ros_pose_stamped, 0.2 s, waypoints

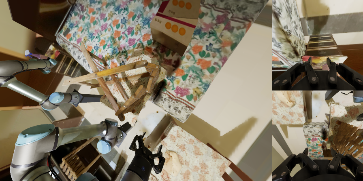R 372 -584 1004, 47 2 -88, 2 100 3, 87. L 158 1064 604, 7 61 -79, -99 11 0, 60. Camera 555 -513 1458, -6 28 -96, 54 -80 -27
right_pose: {position: {x: 0.3719, y: -0.5838, z: 1.0040}, orientation: {x: 0.015, y: 0.970, z: 0.013, w: 0.244}}
right_gripper: {position: 0.0873}
left_pose: {position: {x: 0.1584, y: 1.0637, z: 0.6042}, orientation: {x: -0.630, y: 0.704, z: 0.218, w: 0.244}}
left_gripper: {position: 0.0597}

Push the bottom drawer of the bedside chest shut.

finished: true
